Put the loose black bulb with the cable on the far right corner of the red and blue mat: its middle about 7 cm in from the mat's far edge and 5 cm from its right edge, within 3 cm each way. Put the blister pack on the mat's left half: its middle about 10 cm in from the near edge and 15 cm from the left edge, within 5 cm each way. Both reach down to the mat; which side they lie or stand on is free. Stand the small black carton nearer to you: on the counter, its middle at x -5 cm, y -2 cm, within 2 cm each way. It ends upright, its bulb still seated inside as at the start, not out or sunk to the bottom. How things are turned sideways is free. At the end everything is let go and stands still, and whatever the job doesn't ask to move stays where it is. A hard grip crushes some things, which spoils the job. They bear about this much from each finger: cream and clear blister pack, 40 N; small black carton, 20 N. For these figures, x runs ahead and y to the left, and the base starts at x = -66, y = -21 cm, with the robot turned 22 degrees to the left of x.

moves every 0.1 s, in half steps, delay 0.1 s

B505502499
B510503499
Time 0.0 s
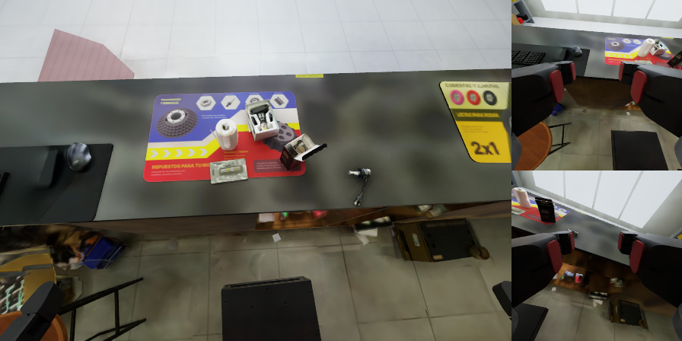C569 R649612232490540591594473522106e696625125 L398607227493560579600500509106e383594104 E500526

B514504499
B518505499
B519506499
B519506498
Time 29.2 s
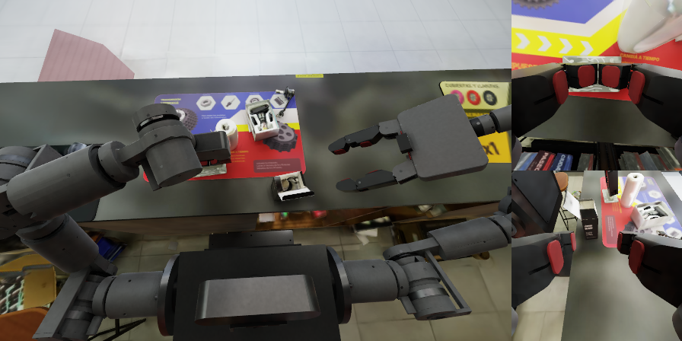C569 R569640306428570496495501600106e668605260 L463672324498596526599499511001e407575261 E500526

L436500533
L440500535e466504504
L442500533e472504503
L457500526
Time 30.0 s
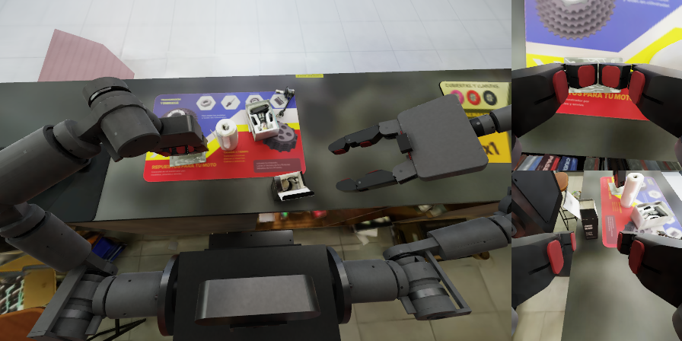C569 R569640306428570496495501600106e668605260 L444672334498596527599499511000e394577263 E500526

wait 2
L500494500
L500488500
L496470496
L494452496504500502500
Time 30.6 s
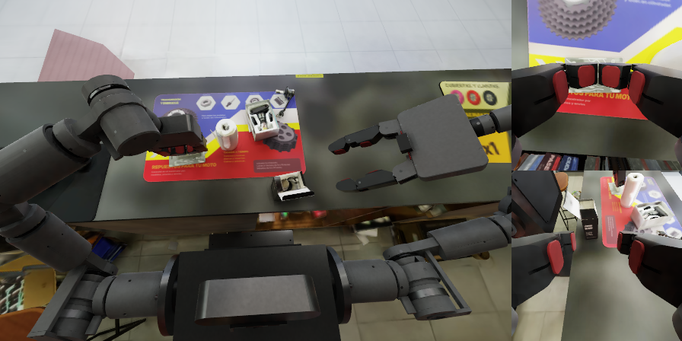C569 R569640306428570496495501600106e668605260 L443671334498597526599500511000e395576262 E500526

L489430489510500503540
L481416483514500501540
L467410474516500501540
L458410466518500503540
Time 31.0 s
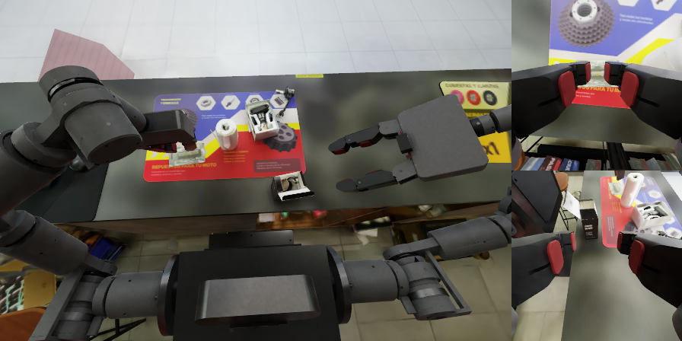C569 R569640306428570496495501600106e668605260 L441656331497594533599500510044e394573255 E500526

L452418461518500503540
L448424459516500501533
L456442466512500501521
L465460474510500501507e473496450
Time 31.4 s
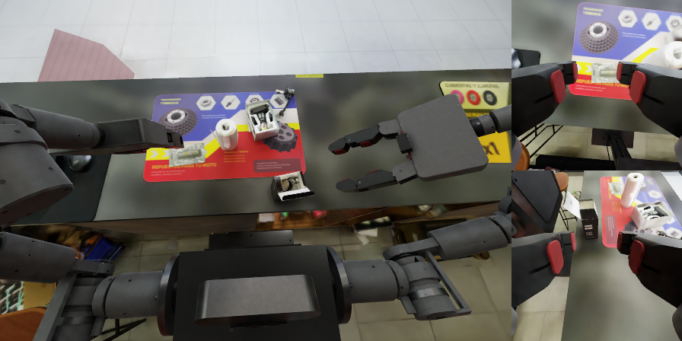C569 R569640306428570496495501600106e668605260 L431639323495590544599500510102e385569242 E500526

L483480485e486496467
L496494496
hold
hold
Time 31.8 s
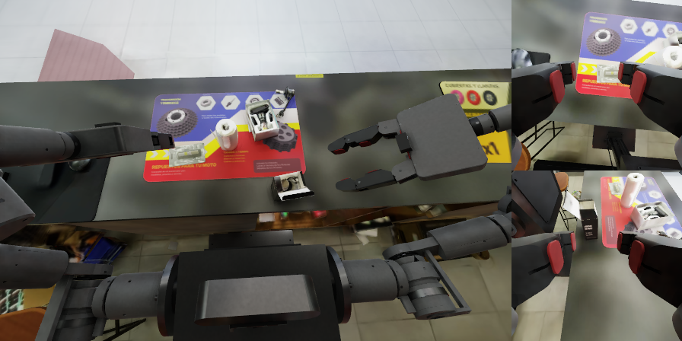C569 R569640306428570495494501600106e668605260 L427635320495588547599500511106e382569236 E500526

hold
hold
hold
hold
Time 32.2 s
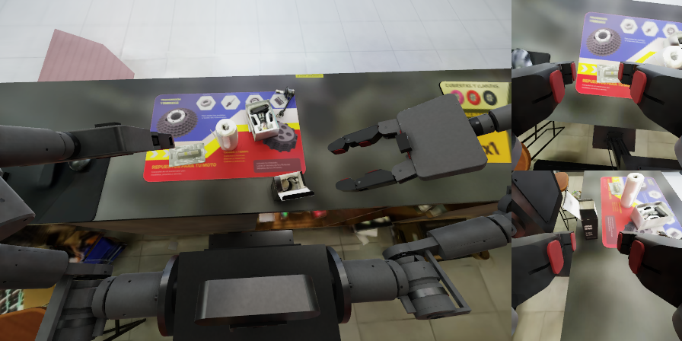C569 R569640306428570495494501600106e668605261 L427635320495588547599500511106e382569236 E500526

hold
hold
hold
hold
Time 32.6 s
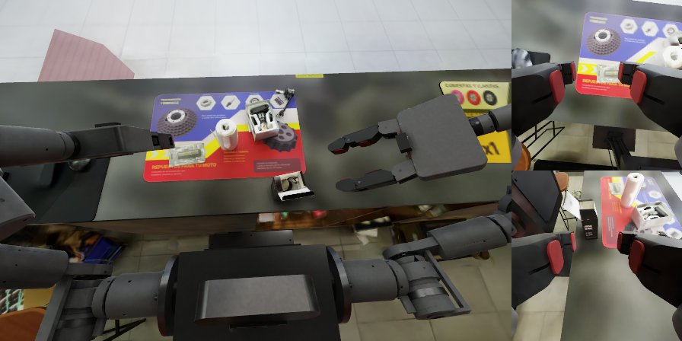C569 R569640306428570495494501600106e668605261 L427635320495588547599500511106e382569236 E500526

hold
hold
hold
hold
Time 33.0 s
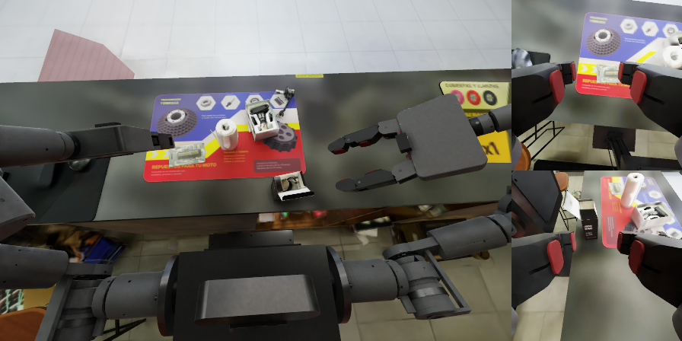C569 R569640306428570495494501600106e668605261 L427635320495588547599500511106e382569236 E500526

done
